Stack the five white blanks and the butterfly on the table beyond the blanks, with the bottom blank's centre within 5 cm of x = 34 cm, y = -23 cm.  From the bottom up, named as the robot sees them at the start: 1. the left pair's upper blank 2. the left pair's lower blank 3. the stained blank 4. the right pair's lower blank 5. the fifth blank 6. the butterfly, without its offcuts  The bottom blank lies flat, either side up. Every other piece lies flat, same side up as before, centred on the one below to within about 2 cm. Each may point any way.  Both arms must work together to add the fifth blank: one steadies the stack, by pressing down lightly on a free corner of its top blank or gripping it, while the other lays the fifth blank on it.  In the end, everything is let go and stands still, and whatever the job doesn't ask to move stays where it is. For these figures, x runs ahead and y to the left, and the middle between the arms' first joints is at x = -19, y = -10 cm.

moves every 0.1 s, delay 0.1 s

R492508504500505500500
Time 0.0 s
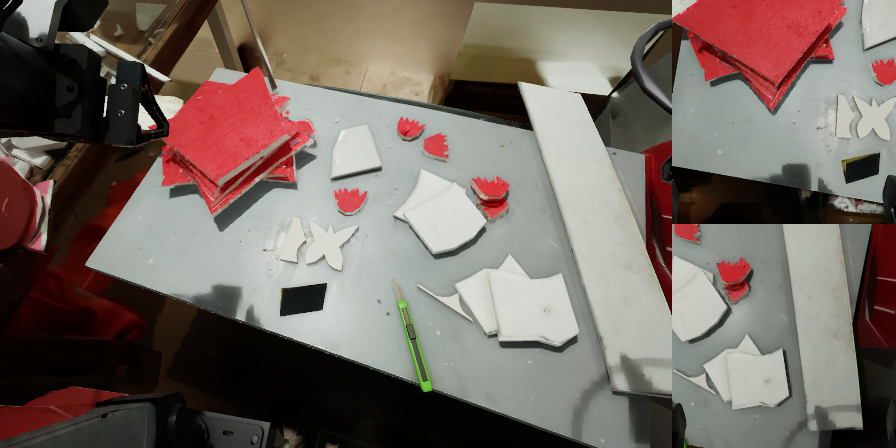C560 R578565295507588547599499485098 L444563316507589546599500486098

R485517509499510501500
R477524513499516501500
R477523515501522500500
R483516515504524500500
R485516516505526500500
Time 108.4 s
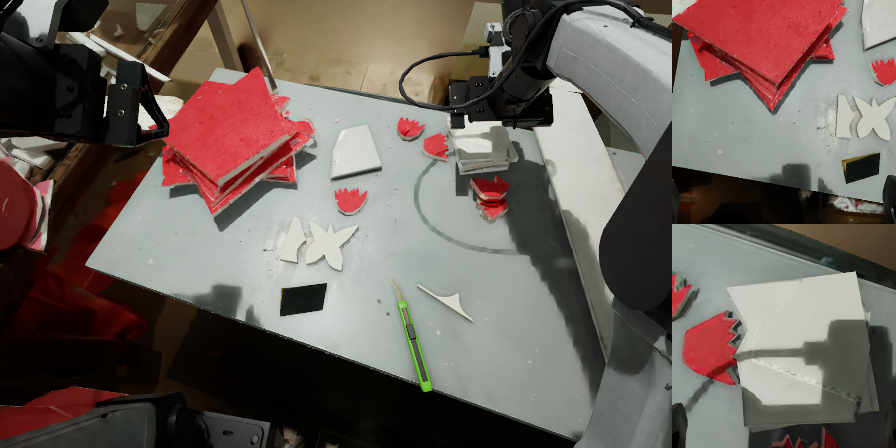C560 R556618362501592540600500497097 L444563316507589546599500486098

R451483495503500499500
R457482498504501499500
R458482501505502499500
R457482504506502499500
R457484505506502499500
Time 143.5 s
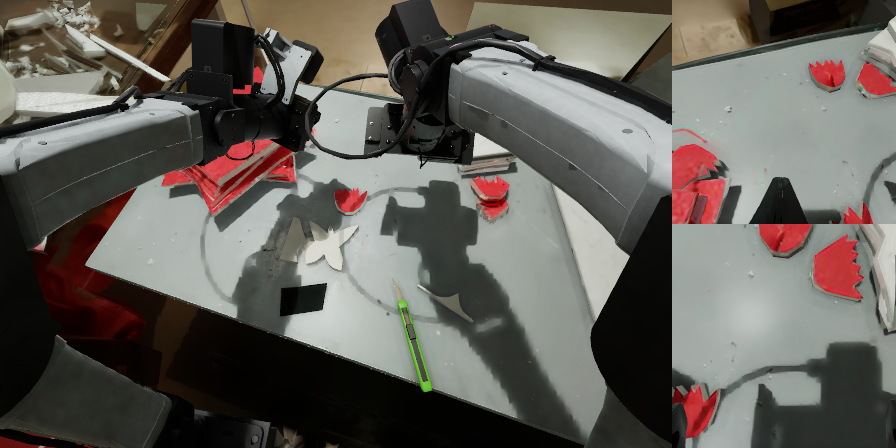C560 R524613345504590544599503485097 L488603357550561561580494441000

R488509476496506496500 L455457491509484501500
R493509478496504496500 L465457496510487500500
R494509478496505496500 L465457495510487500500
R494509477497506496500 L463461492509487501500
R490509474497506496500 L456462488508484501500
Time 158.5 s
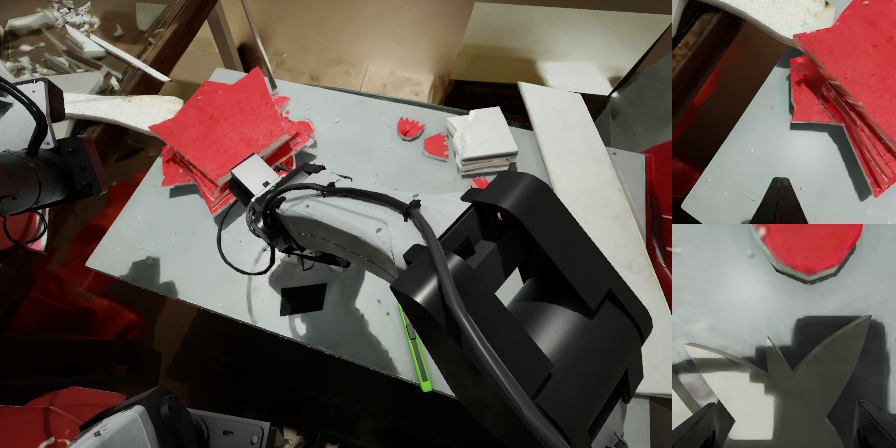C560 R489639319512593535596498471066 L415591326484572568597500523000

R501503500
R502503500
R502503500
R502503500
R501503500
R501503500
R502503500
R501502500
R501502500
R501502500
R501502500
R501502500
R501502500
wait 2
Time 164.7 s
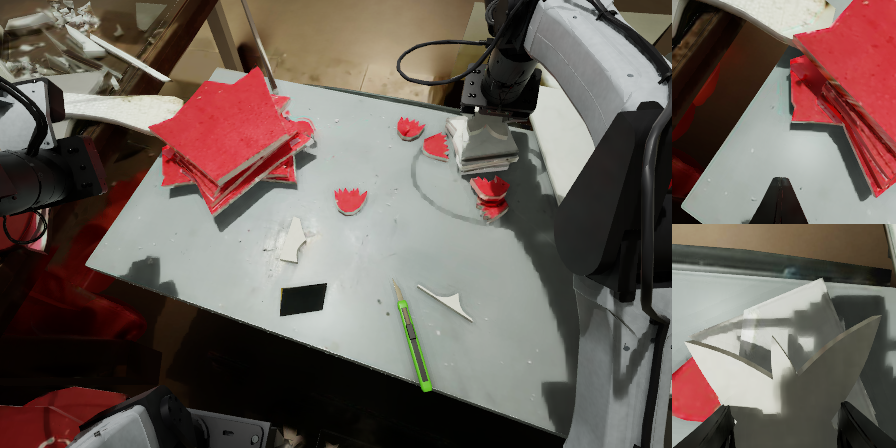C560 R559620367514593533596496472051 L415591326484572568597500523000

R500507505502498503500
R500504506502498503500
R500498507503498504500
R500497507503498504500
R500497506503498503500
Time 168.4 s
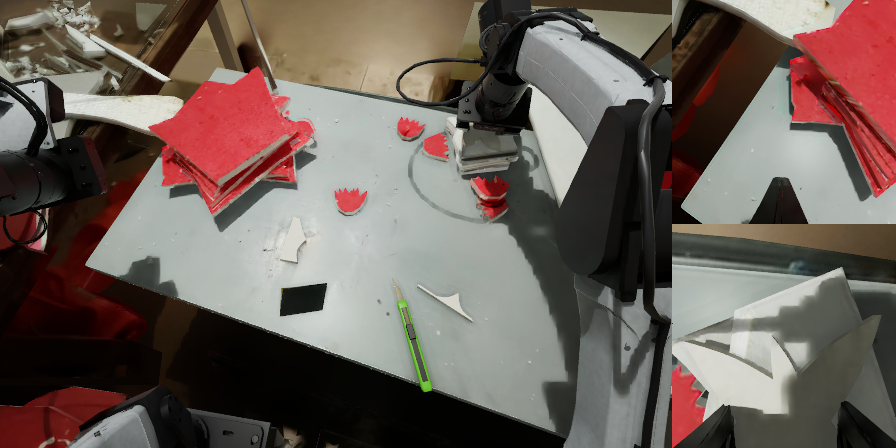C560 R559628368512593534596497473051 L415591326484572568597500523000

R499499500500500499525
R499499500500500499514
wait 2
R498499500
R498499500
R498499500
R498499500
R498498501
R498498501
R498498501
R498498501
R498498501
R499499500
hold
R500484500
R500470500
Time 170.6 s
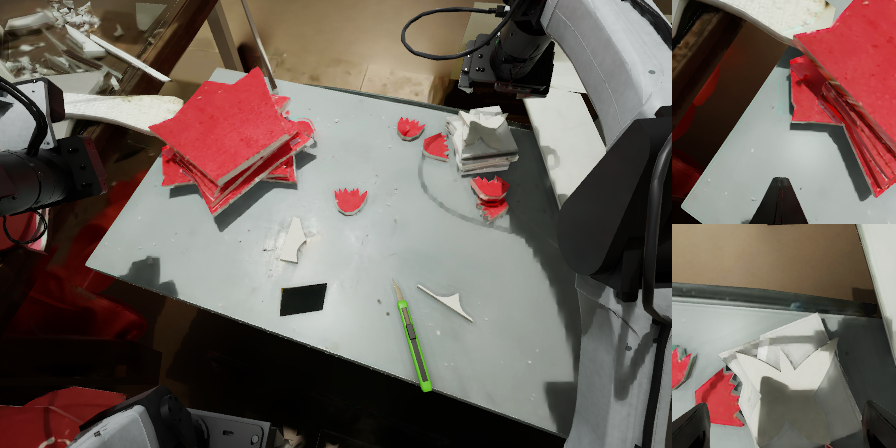C560 R559610369512591539596499474074 L415591326484572568597500523000

R492476464497501499500
R493473483503501500500
R496479493504502500500
R498485498503502500500
R498487500503502500500
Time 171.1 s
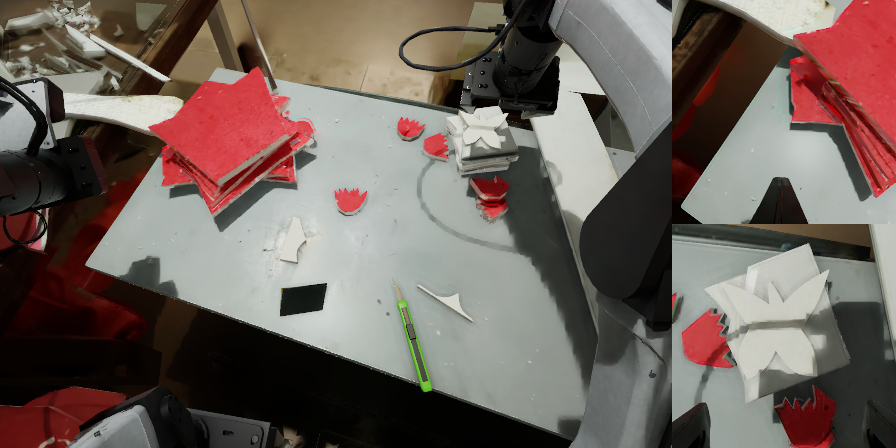C560 R558609359512594532597496475074 L415591326484572568597500523000

R498487500503502500500
R498487500503502500500
R498487500503502500500
R498487500503502500500
R498487500503502500500
R498488500503501499500
R498488500503501499500
R499488500503500499500
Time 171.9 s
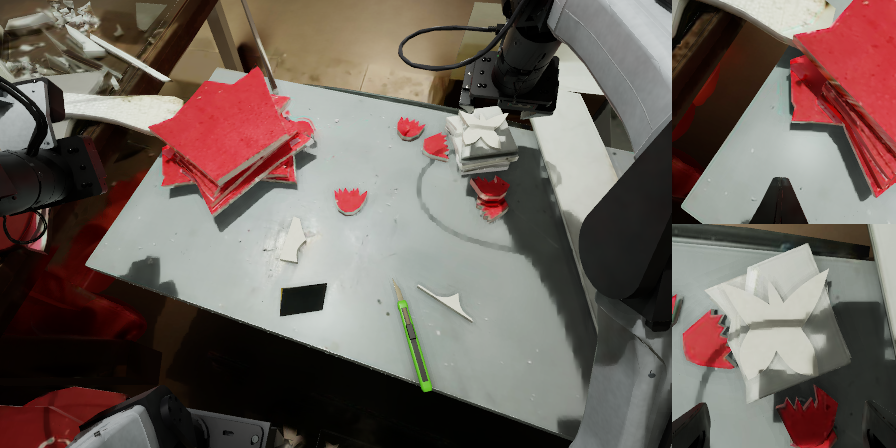C560 R557609359512594532596497474074 L415591326484572568597500523000

R499488500503500500500
R499488500
R499488500
R499488500
R499488500
R499489500
R499490500
R500495500
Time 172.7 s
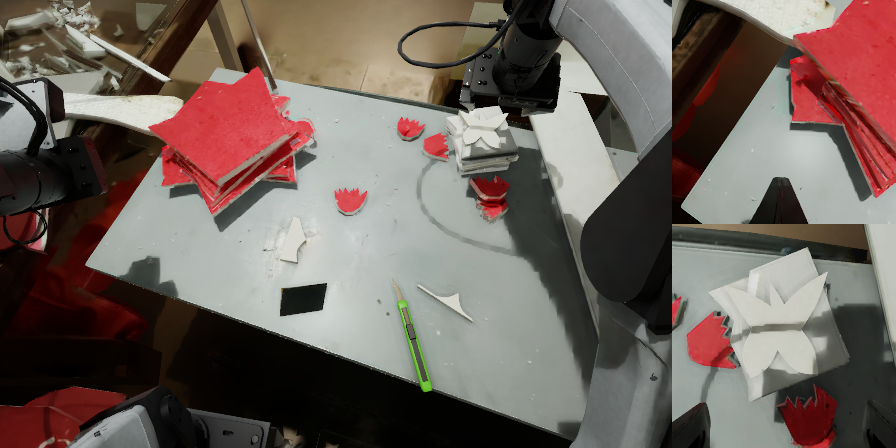C560 R557607359512594533596497473074 L415591326484572568597500523000

hold
hold
hold
hold
hold
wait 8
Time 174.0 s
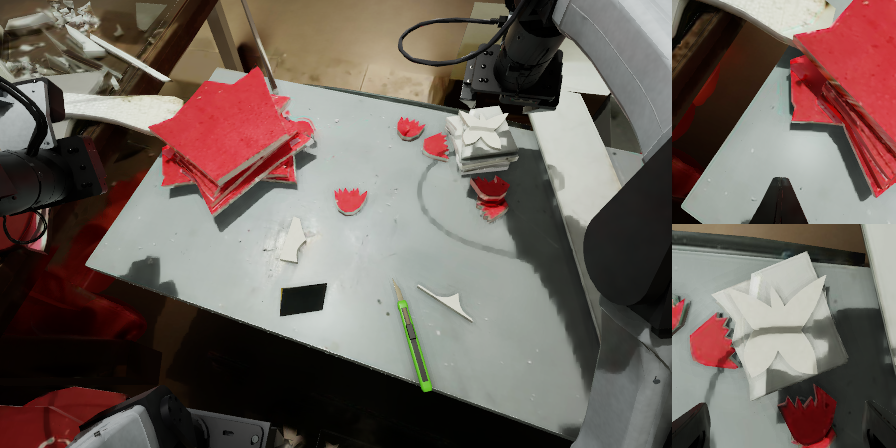C560 R557606359512593534596497473074 L415591326484572568597500523000

done
